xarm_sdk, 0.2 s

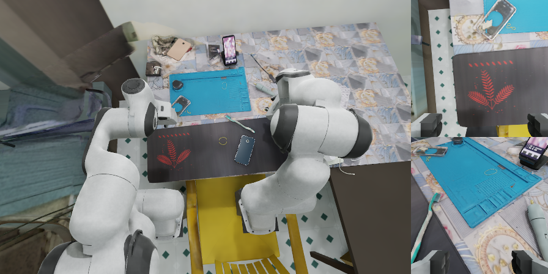R 474 -337 127, 33 46 -83, 81 -58 0, 57. L 323 222 288, -5 1 -100, -3 -100 -1, 78. Camera -25 14 1106, 33 0 -95, -6 -100 -2
right.set_servo_cartesian([474.3, -336.6, 127.2, 179.9, -34.1, 54.6])
right.set_gripper_position(617)
left.set_servo_cartesian([322.9, 221.8, 288.0, -179.3, 2.6, -1.5])
left.set_gripper_position(847)

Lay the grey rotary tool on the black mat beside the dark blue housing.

right.set_servo_cartesian([530.9, -339.5, 112.5, 180.8, -29.2, 54.1])
right.set_gripper_position(632)
